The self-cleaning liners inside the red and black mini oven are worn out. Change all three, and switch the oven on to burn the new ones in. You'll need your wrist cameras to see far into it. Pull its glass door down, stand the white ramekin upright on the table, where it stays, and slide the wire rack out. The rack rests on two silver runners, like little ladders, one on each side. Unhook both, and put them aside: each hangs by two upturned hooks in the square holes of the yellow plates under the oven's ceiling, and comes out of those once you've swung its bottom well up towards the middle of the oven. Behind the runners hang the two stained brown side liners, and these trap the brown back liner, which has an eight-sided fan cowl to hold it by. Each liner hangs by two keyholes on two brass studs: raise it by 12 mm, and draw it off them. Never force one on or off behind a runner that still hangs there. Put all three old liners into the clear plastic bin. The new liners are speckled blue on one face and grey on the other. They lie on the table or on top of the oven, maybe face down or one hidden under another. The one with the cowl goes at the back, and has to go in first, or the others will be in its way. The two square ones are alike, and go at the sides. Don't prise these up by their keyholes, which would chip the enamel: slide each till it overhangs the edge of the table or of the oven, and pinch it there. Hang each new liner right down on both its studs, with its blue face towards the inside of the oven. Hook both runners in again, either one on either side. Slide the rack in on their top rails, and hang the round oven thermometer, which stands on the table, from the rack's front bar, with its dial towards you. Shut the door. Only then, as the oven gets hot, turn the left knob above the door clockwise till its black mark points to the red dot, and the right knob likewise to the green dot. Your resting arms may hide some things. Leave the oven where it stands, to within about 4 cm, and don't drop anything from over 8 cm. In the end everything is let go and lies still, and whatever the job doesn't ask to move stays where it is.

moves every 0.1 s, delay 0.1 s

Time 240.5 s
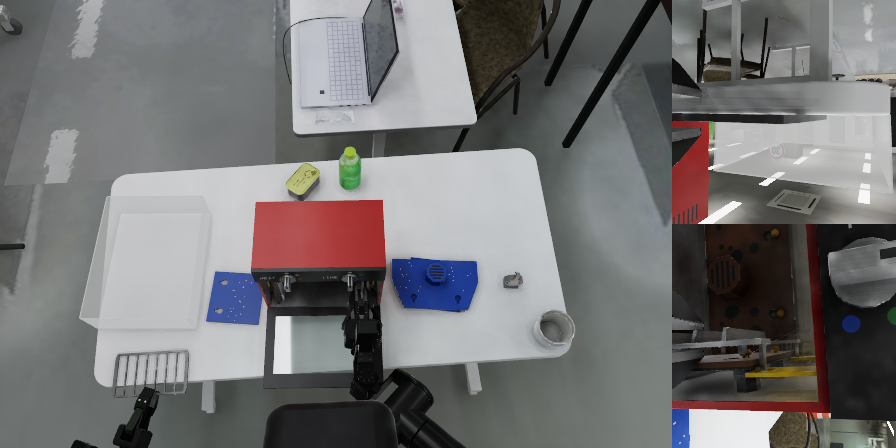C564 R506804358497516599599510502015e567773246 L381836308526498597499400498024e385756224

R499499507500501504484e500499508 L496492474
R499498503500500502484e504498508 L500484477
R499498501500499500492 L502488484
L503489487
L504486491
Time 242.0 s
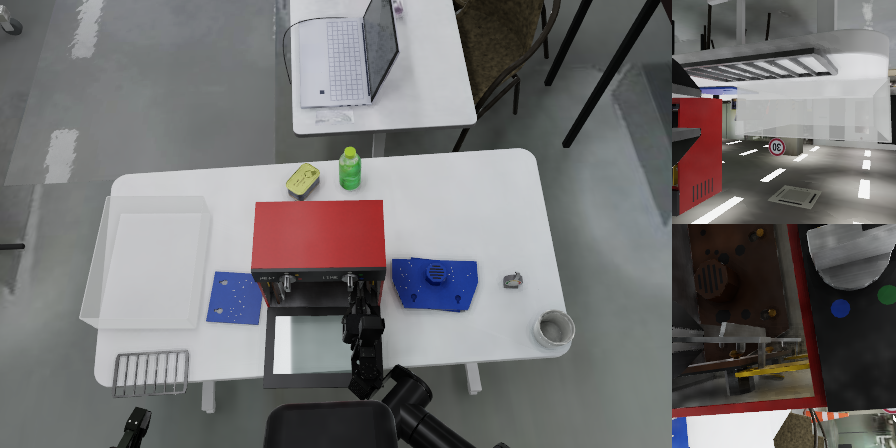C564 R505803360495515599598519502004e567773249 L382824295526498597499400499024e377742212

R497500496499500505497
R499501498
hold
hold
hold
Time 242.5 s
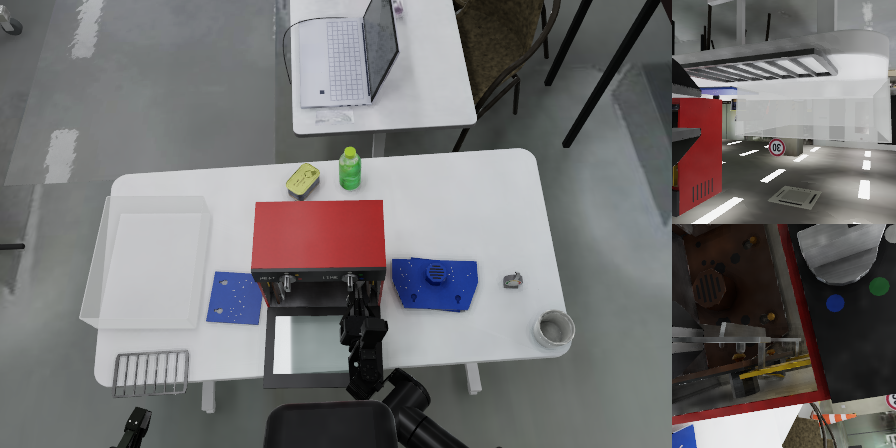C564 R504803359495516599597524502004e566773248 L382824295526499597499400499024e377742212

R498499500500501505497
R495497500500500509497
R493496500500500511497
R496496500500500509497
R495496500500500509497
R495495500500500510497
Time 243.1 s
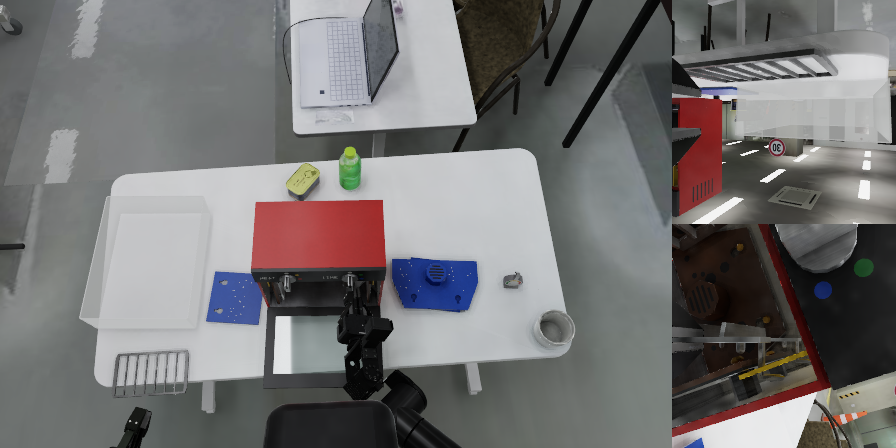C564 R502801359492515599592538501004e564774247 L382824295526499597499400499024e377742212

R493494499500500511497e498500503
R495495499500500509497e501499505
R494494500501500508497
R496493501501500510497
R494493501501500511497
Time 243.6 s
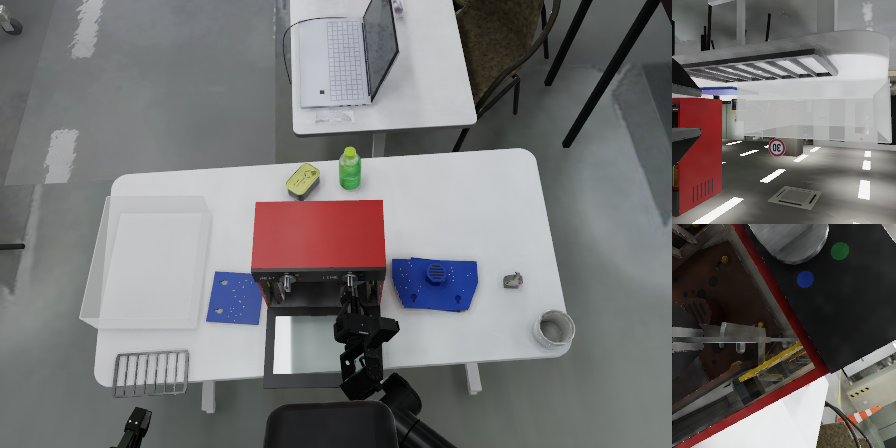C564 R500799359490514598584554501004e563774247 L382824295526499597499400499024e377742212

R496495500501500508497
R496495500501500508497e500500504
R496494500500500510497e500500505
R494492501501499511497
R495493501501500508497
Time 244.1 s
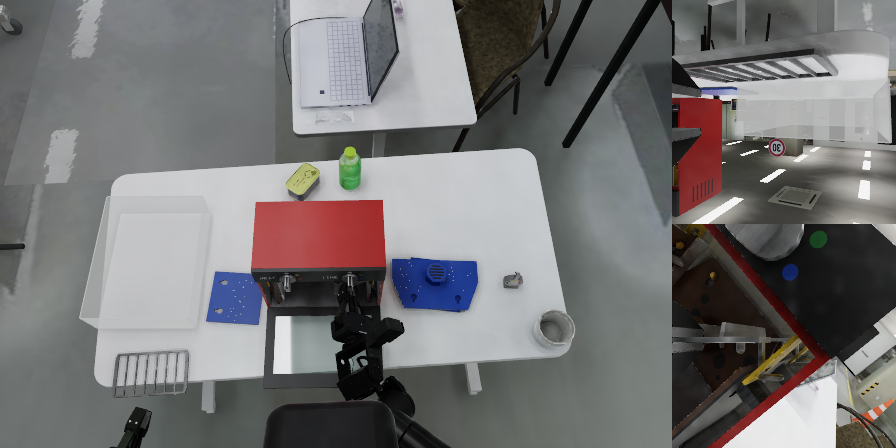C564 R498797359488513598575566501004e562774247 L382824295526499597499400499024e377742212

R496494500501500508497
R496493500501500511497
R496493499500500512497e500500503
R497495499500500508497e503499506
R496494500501499507497
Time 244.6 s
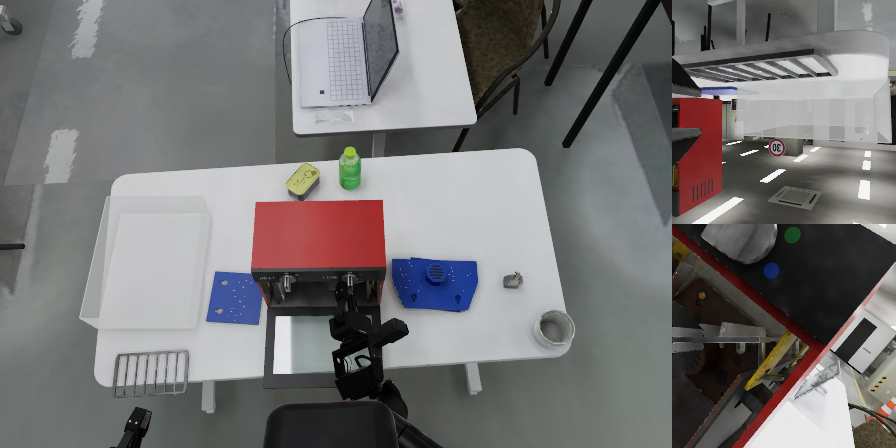C564 R496794359486511598562579500004e560774246 L382824295526499597499400499024e377742212

R496493501501500510497
R496492500501500512497
R497495499501500508497
R498495500500500508497e502499504
R498493500500500512497e502499505
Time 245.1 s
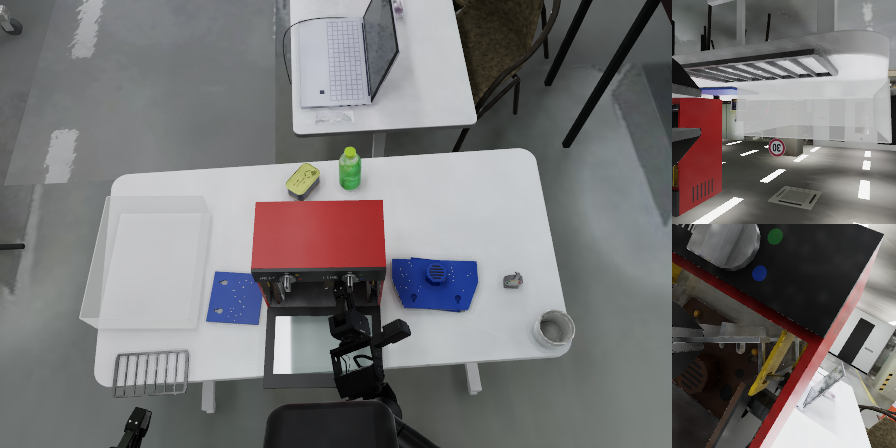C564 R495791359485508599548588500004e560775246 L382824295526499597499400499024e377742212

R496492500501499512497
R496493500501499511497
R495493499501500511497
R496494499500501509497
R494497499500500505497e499500506
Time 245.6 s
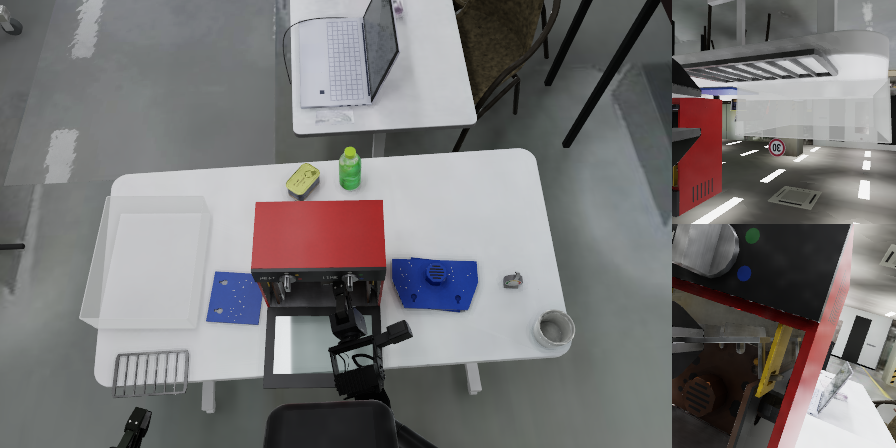C564 R494788359483504598531595501004e559775247 L382824295526499597499400499024e377742212

R493498500500500503497e500499509
R491498501501499502497
R494499501
R493500501
R492500501
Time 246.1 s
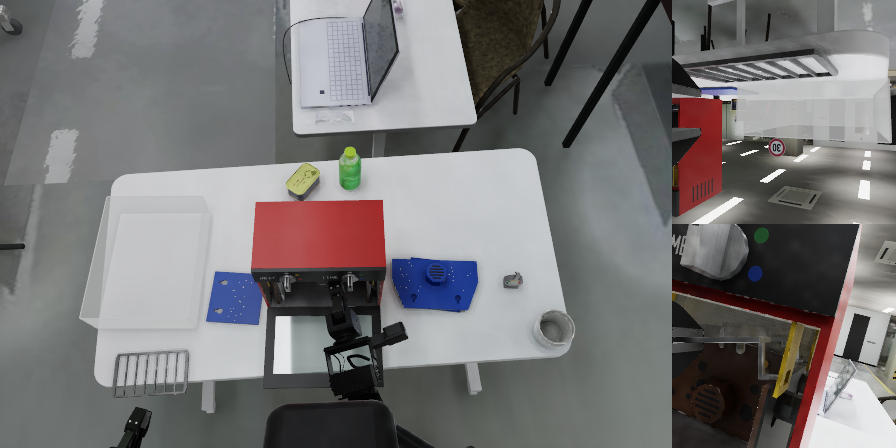C564 R491788359483504598527596501004e558775249 L382824295526499597499400499024e377742212

R490499500e498499511
R493498500e501498512
R496498501
hold
hold
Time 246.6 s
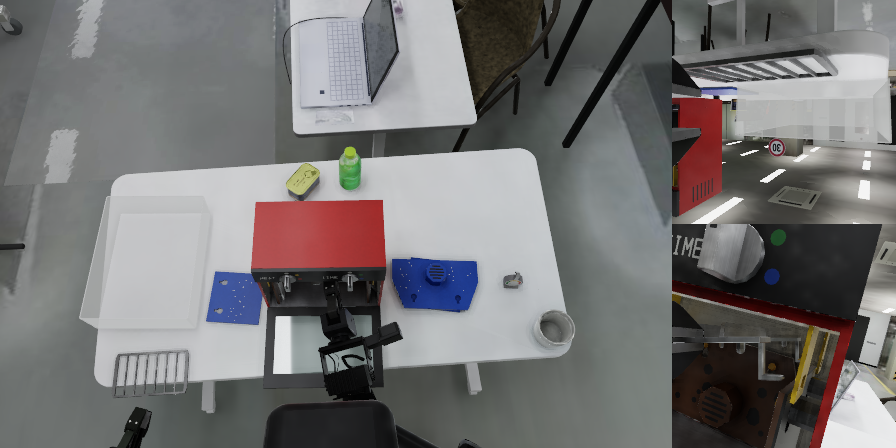C564 R489788359483503598526597501004e557774250 L382824295526499597499400499024e377742211

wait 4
R497503486500499502497 L512496507501500506491
R493506471500497504497 L524493513502499512491
R492509470499497504497 L524492511503500510494
R499509469499495503497 L521493509502500509500
R503506466500493502497 L521494511502500510500
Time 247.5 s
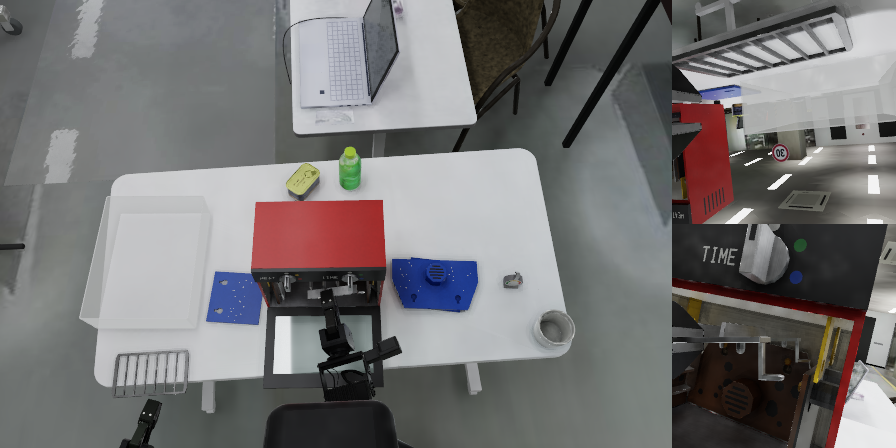C564 R487789350479502598522598502004e560775246 L389822300525501597514401497016e378742209

R505510461500491502497 L525492512503500510500
R503508474500494501497 L516495507502499506500
R506507475500493500497 L516495508502499506500
R508504469501490501497 L520495510502500510500
R512508462501489500497 L526492513503500511500
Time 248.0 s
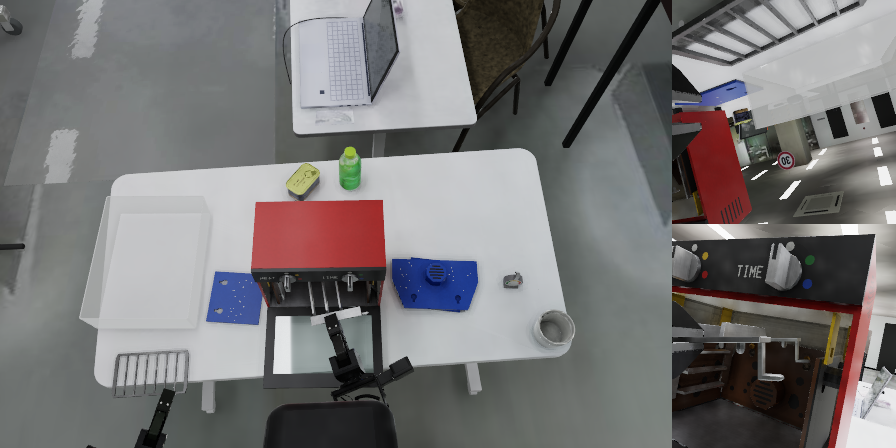C564 R490792334465499594518598507004e573771238 L399819306523502597532405495016e380744207

R509506475501493499497 L516494509502500506500
R510503476501494499497 L518494510502500506500
R512497471502492501497 L522494513502500511500
R514500467501491500497 L526491514503500510500e512512497
R517490475502496500497 L524492513503499510500e512513497
